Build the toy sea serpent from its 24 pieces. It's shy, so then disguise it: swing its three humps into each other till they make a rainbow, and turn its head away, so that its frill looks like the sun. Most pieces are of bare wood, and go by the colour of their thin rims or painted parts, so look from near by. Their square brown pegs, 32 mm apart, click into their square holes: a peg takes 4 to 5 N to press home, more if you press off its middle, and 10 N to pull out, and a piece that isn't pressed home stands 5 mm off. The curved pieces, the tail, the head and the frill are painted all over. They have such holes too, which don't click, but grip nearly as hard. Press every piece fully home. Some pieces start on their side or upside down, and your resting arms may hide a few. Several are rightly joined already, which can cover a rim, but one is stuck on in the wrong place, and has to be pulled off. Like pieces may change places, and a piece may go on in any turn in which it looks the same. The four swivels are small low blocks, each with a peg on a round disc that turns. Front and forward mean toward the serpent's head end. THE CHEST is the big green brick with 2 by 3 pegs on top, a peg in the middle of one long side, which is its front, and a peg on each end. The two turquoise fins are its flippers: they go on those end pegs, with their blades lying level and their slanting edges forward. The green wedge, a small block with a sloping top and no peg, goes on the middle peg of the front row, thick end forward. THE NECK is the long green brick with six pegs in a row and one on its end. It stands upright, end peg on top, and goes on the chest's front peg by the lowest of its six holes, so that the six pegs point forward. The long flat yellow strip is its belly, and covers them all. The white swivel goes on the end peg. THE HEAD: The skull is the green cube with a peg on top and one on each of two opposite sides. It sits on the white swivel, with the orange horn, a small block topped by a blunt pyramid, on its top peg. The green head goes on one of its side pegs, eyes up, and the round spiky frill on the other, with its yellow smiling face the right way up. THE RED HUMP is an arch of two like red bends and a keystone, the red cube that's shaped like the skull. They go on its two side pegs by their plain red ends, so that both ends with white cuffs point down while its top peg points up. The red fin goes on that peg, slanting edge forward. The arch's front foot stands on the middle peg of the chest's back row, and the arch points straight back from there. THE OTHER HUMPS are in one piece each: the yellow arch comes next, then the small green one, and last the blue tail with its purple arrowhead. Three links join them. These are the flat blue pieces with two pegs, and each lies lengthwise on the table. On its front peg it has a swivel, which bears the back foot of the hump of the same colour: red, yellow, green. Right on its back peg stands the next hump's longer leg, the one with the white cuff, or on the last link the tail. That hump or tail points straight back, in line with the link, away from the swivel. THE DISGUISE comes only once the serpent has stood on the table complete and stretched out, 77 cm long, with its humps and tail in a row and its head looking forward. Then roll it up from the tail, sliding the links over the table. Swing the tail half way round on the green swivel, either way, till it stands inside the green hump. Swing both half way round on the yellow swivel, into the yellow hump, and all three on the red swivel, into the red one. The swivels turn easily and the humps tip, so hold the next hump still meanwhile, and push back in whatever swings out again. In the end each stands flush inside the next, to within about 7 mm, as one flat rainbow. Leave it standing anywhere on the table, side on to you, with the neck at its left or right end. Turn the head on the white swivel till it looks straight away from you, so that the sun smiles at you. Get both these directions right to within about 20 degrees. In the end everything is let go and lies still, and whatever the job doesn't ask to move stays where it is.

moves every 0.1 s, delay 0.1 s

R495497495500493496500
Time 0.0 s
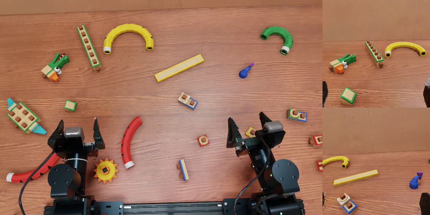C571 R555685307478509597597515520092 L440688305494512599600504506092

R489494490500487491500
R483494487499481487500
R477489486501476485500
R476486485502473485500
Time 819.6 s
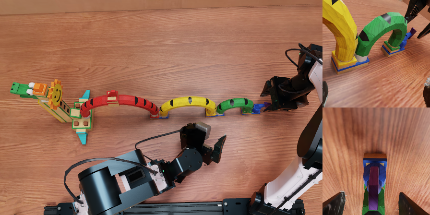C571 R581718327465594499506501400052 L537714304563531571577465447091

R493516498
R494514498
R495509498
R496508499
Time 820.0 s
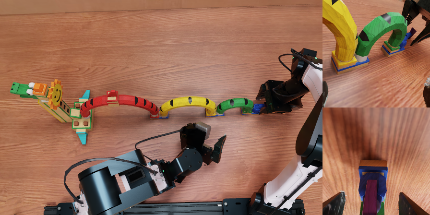C571 R579723327465594498506501400052 L537714304563531571577465447091

R496508499
R496509499
R497506498
R497505499
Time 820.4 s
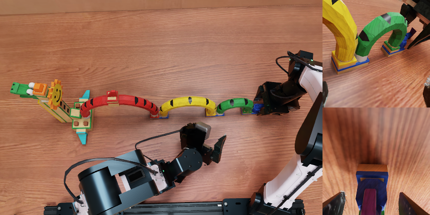C571 R578725326466594498506500400052 L537714304563531571577465447091

R497505500
R497503500
R498501500
hold
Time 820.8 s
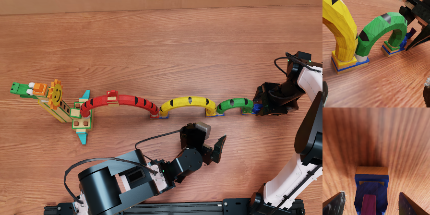C571 R577727326466594498506500400052 L537714304563531571577465447091

hold
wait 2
R499500500499501500460
R499500501500501500460
R500499501500500500468
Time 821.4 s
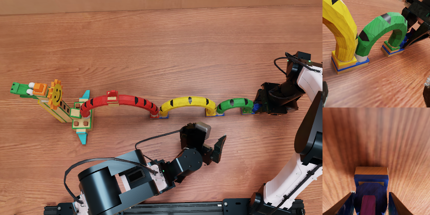C571 R577727326466594498505500400030 L537714304563531571577465447091

R499499501500500500474
R500499501500500500474
R500499502501500500474
R500499502
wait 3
R500501500
R500503499
R500506497498500499490
R501509495497500499490
R501511493496500499490
R502514491495499499490
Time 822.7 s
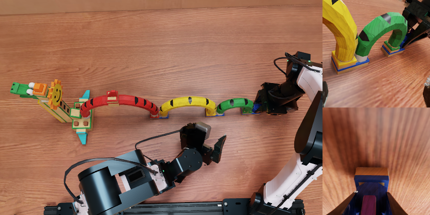C571 R577727326466594498505499400027 L537714304563531571577464447091

R502516489494499498490
R503519487493499498490
R503522485492499497490
R504525482490499497490
R505527480489499496490
R505530478488499496490
R505530479487499496490
R505530479486499497490
R506530479487499497490
R506530478489499498490
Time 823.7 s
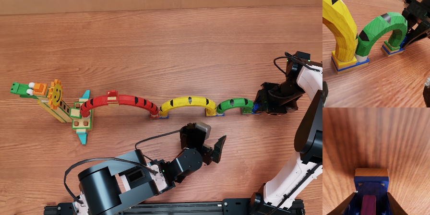C571 R577727326465594497505498400027 L537714304563531571577465447091

R505530478491499497490
R505530477492499496490
R505530477491498494490
R504529477489498493490
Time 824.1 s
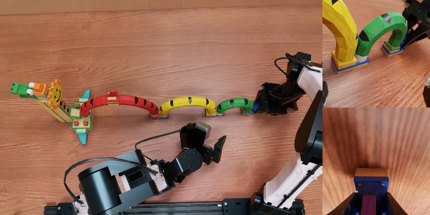C571 R577727326465594498504500400027 L537714304563531571577465447091

R504529478487498493490
R505529479486498493490
R505530478487498494490
R505530478488498495490
R503516488494499497490
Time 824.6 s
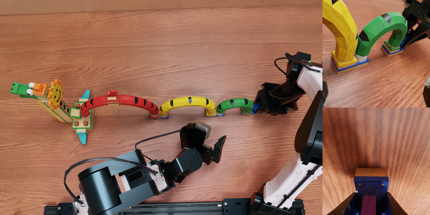C571 R577727326465594498504499400027 L537714304563531571577464447091

R500501498499499499490
R500502498
R500503497
R500503498
R500503498
R500503497
R500503498
R500503497
R500503497
R500503497
R500503497
R500503497
R500503497
R500503497
R500501499500500499490
R500500500
R500500499500500500528
R500500500500500500528
R500500500500500500523
hold
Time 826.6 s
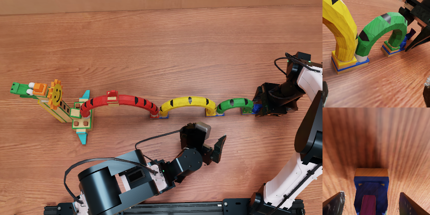C571 R577727326465594498504499400053 L537714304563531571577464447091

hold
hold
R504487504502500499500 L503486503501502501462
R509473508505500498500 L505473506502505502462
R513460515508500497500 L510456509503508501483
